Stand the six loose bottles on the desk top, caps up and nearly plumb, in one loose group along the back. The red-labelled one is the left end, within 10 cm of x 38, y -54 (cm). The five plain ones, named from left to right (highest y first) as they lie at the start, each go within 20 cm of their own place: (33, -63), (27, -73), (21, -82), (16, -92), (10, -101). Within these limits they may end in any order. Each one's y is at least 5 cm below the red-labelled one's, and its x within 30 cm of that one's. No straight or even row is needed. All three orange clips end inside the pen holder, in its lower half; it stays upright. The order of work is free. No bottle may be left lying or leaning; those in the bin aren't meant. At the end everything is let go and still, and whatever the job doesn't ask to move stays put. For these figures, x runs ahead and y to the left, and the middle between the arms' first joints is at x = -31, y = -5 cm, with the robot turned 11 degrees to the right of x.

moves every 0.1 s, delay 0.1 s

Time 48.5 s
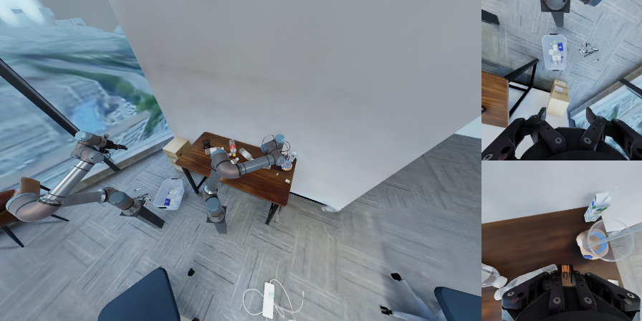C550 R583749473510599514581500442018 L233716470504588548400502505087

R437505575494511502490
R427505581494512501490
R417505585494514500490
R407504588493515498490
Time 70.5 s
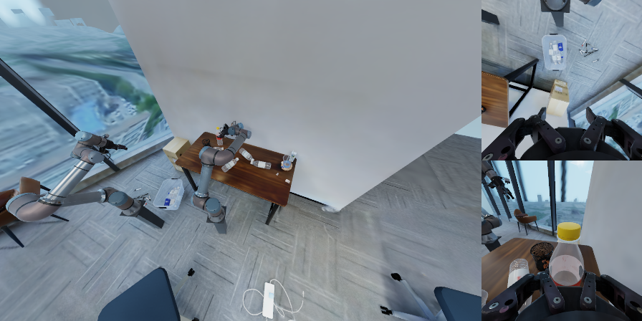C550 R435746556417553519522500597066 L233716470504588548400502505087

R500499500500500500516
R501499500
R501499500
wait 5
R509494498
R518487495
R533476492
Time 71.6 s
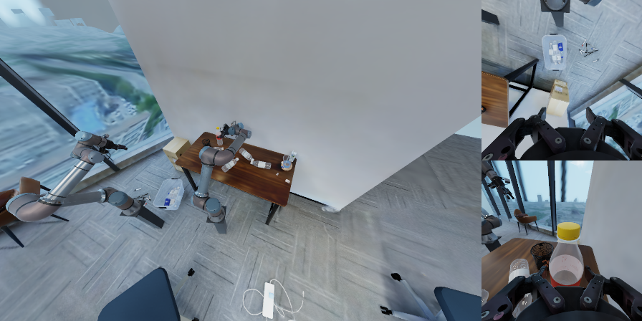C550 R437744555417553519522500597083 L233716470504588548400502505087

R544467489
R545467489500500500505
R542470490500500500505
R530479493500500501505
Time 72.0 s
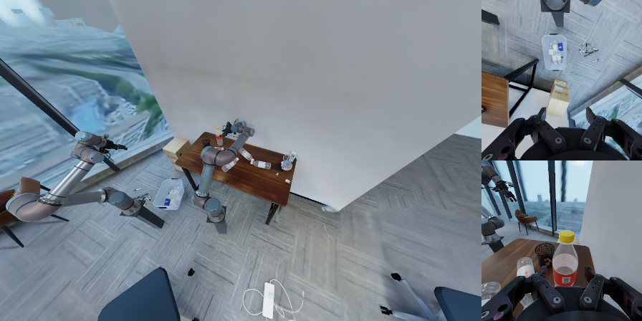C550 R446737553418553519522500597083 L233716470504588548400502505087

R519487495500500501505
R511494497
R505499499
R503501500
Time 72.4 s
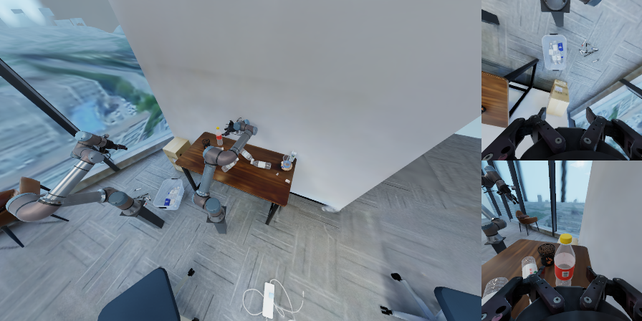C550 R451733552417553519522499597088 L233716470504588548400502505087

R501502500
R501502501
R500502501
hold
